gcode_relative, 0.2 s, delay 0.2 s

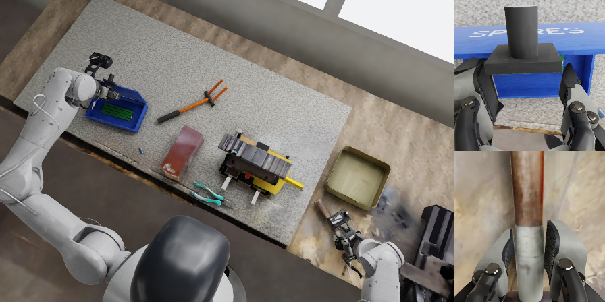R 408 -396 -6, 23 33 -91, 82 -57 0, 28. L 467 555 130, 37 5 -93, 16 -99 1, 56. Camera 156 -79 1262, 26 14 -96, 46 -89 0

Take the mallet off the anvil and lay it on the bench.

T1 G91 G1 X0.6 Y0.2 Z0.2 A0.0 B0.0 C0.0 S0.0
T2 G91 G1 X12.4 Y2.1 Z-0.3 A0.0 B0.0 C0.0 S56.1
